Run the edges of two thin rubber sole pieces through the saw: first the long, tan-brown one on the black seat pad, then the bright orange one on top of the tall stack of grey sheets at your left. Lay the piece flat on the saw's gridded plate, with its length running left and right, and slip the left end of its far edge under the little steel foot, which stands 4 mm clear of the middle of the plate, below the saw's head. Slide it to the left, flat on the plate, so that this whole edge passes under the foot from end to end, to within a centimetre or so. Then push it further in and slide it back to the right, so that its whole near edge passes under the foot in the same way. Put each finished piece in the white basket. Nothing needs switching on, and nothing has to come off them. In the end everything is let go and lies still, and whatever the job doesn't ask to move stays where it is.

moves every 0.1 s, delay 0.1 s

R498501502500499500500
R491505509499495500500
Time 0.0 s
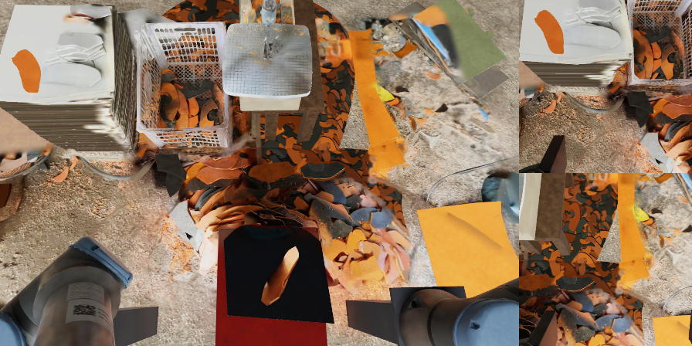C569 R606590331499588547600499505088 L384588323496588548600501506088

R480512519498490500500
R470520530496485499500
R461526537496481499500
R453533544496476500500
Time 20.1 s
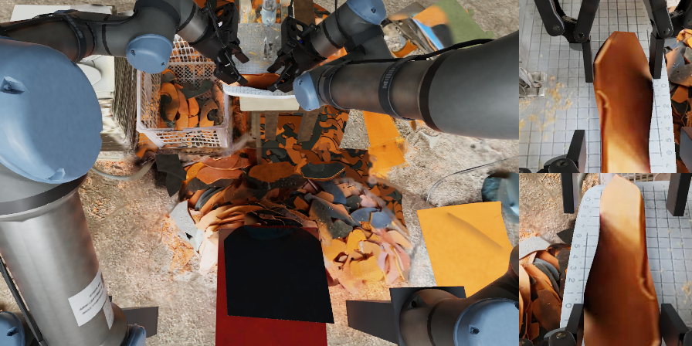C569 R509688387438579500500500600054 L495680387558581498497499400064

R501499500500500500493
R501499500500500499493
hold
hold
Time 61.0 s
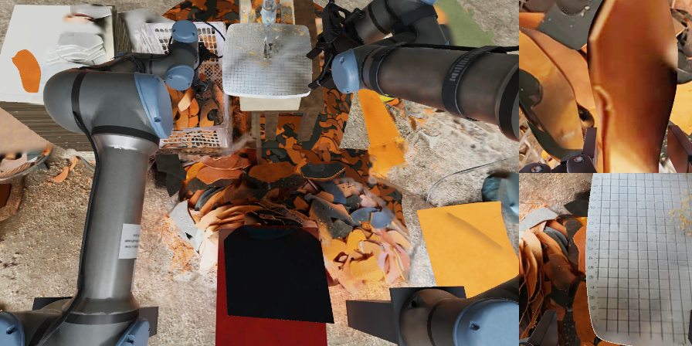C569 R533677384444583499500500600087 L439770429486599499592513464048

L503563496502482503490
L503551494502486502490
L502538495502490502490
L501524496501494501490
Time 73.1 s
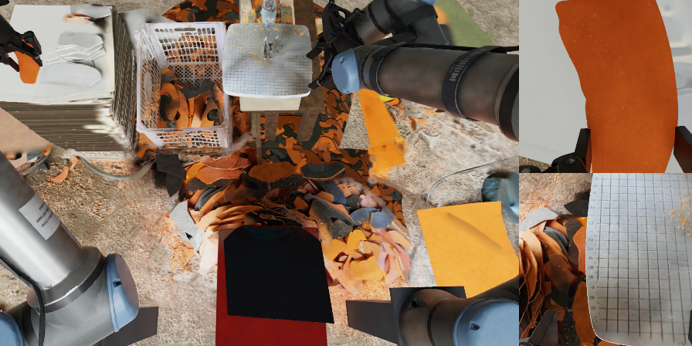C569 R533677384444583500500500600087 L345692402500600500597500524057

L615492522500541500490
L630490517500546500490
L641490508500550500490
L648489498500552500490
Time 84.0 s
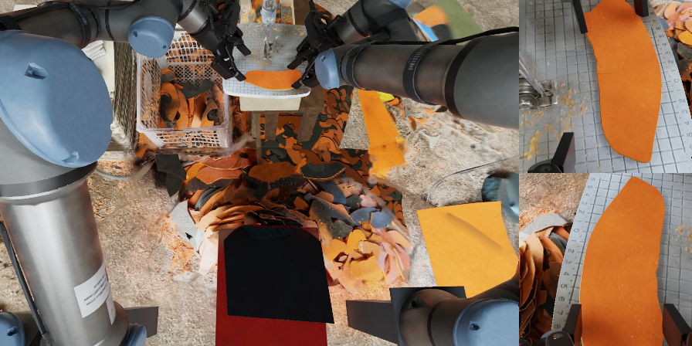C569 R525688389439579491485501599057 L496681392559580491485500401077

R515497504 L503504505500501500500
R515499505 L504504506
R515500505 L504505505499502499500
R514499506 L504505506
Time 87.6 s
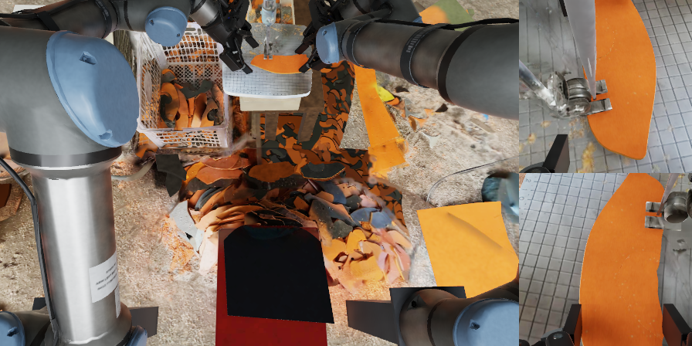C569 R529688402445583492486500599057 L501688403560579488481499402084

R490500502
R490500502
R490500501
R492500501
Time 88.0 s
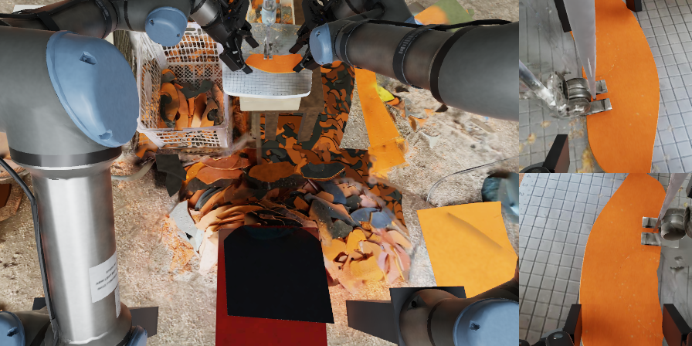C569 R526688403445583492486500599057 L501688403560579488481499402084

R493500502
R493500502
R493500502
R493500501
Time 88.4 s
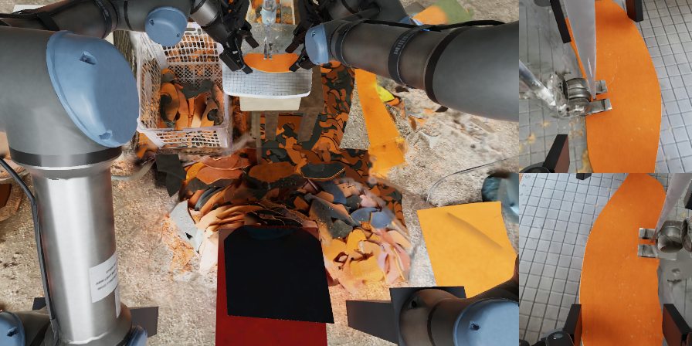C569 R523688403445583492486500599057 L501688403560579488481499402084

R493500501
R495501501
R496500501
R496500501
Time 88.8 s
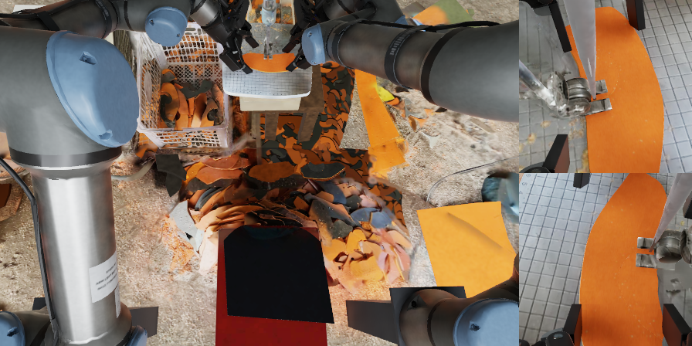C569 R521688403445583492486500599057 L501688403560579488481499402084

R496500501
R496501502
R496500502
R496500501
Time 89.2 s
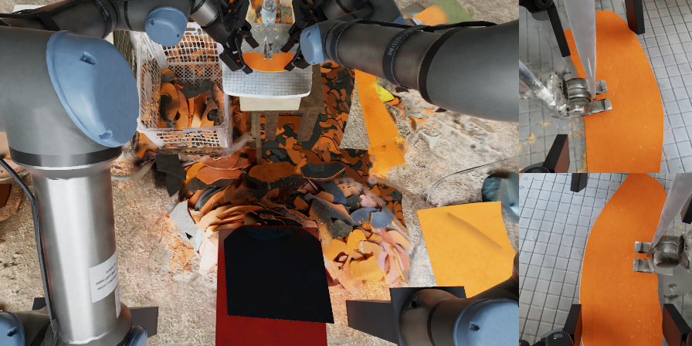C569 R520688404445583492486500599057 L501688403560579488481499402084

R497500500
R497501501
R497501501
R496500501
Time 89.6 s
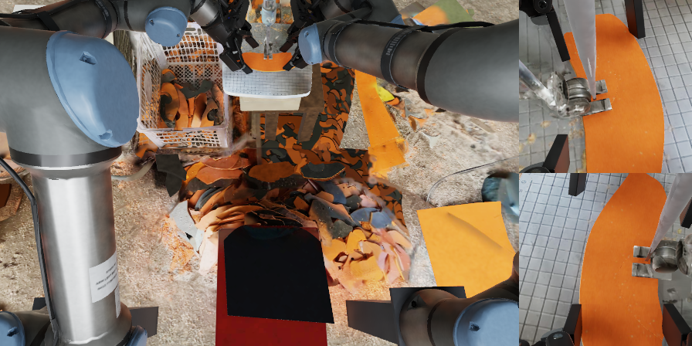C569 R519688404445583492486500599057 L501688403560579488481499402084

R497500500
R498501500500500499516
R499501500500500499516
R500501500500500500516
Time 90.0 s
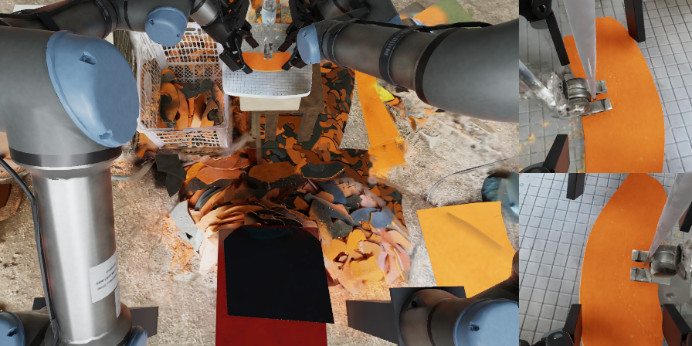C569 R518688404445583492486500599060 L501688403560579488481499402084

R499499500500500500509
R500499501
hold
hold
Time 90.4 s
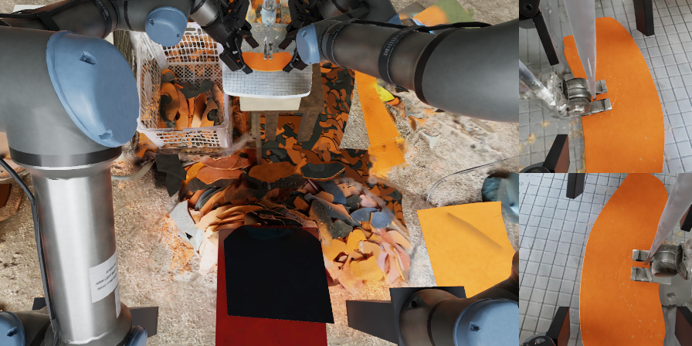C569 R518689404446584492486500599073 L501688403560579488481499402084

hold
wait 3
R500499500500500500515
R500498500500500500515
R500497500500500500515
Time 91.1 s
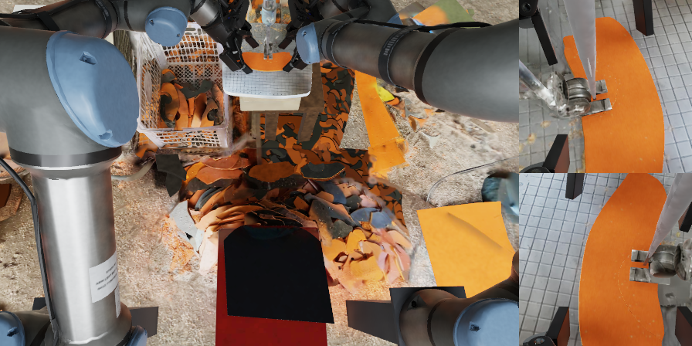C569 R518688404446584492486500599078 L501688403560579488481499402084

R500496500
R500496500
R500497500
hold
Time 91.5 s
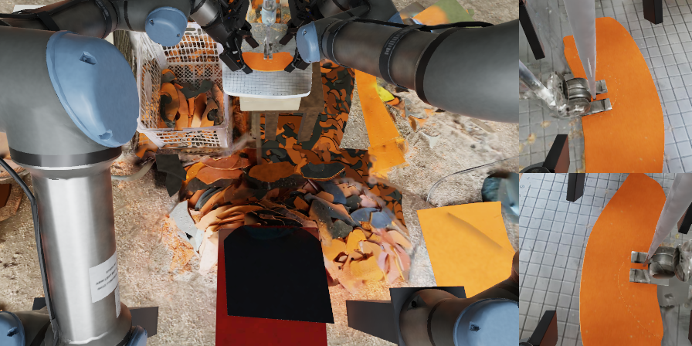C569 R518688404446584492486500599087 L501688403560579488481499402084

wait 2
L500500501500500500491
L501500502500500500491
L501500503500500500491
L501499503
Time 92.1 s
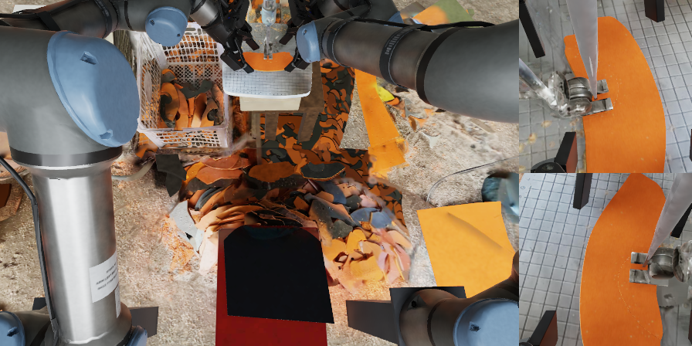C569 R518687404446584492486500599087 L501688403560579488481499402075

L500499503
L500500503
L500500502500500500472
L500500501500500500472
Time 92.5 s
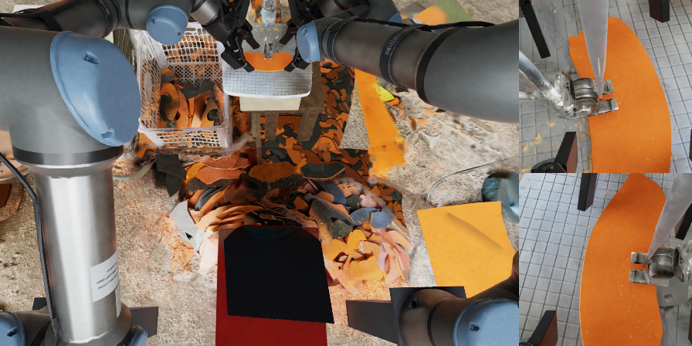C569 R518687404446584492486500599087 L501688404560579488481499402074

L500499500500500500474
L500500500500500500492
L500500500500500500494
L500500500500500500494
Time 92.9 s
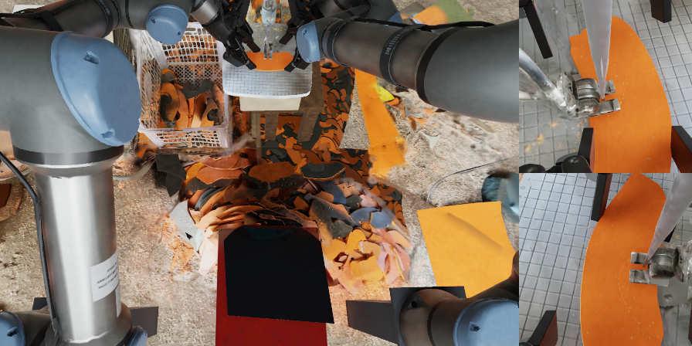C569 R518687404446584492486500599087 L501688404560579488481500402053

L500500500500500500494
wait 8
R500500502 L497499500
R500499504500500501500 L495498500
R500499507 L492498499
R500501507 L490498500500500501490
R500501508499500501500 L487498498
R500501508 L484498497501499502490
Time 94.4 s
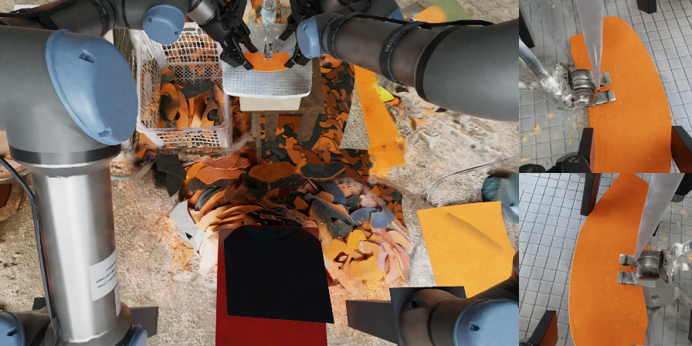C569 R518686407445583493486500599087 L499688404560579488481499402053

R501502505 L488498498
R500503505500499501500 L488498498
R501503506 L488498497
R500503506 L489498497
